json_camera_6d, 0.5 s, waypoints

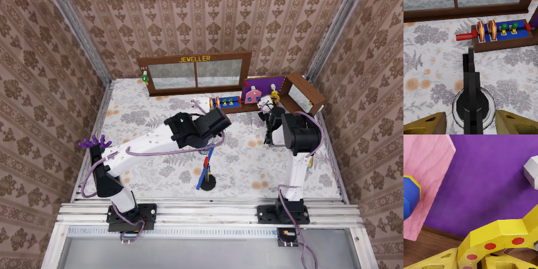R 326 -158 1087, 3 -75 66, 85 -32 -41, 15. L 0 -49 800, 5 -33 94, 100 0 -5, 34. Camera 947, -4 -50 -86
{"right": {"position": [0.326, -0.158, 1.087], "rotation": [-0.524, -0.574, -0.629, 0.851, -0.323, -0.414], "gripper": 0.015}, "left": {"position": [0.000, -0.049, 0.800], "rotation": [-0.019, -0.944, -0.329, 0.999, -0.003, -0.051], "gripper": 0.034}}

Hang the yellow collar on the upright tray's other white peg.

{"right": {"position": [0.326, -0.168, 1.093], "rotation": [-0.524, -0.573, -0.630, 0.851, -0.324, -0.414], "gripper": 0.000}, "left": {"position": [0.000, -0.049, 0.800], "rotation": [-0.020, -0.944, -0.329, 0.999, -0.004, -0.051], "gripper": 0.034}}
